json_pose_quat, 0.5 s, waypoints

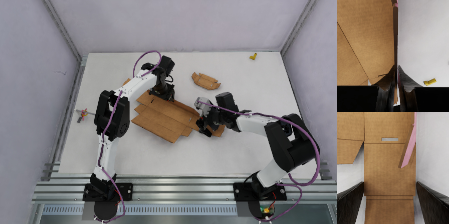R 299 -105 19, 34 63 -70, 88 -47 0, 78. L 408 44 66, 22 -11 -97, 85 -47 24, 2. Camera -167 21 946, 50 4 -87, 0 -100 -4
{"right": {"position": [0.299, -0.105, 0.019], "rotation": [0.199, -0.790, -0.474, -0.333], "gripper": 0.078}, "left": {"position": [0.408, 0.044, 0.066], "rotation": [0.101, 0.855, 0.504, 0.066], "gripper": 0.002}}

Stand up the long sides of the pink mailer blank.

{"right": {"position": [0.301, -0.105, 0.020], "rotation": [0.199, -0.792, -0.471, -0.334], "gripper": 0.085}, "left": {"position": [0.407, 0.046, 0.062], "rotation": [0.095, 0.853, 0.509, 0.064], "gripper": 0.000}}
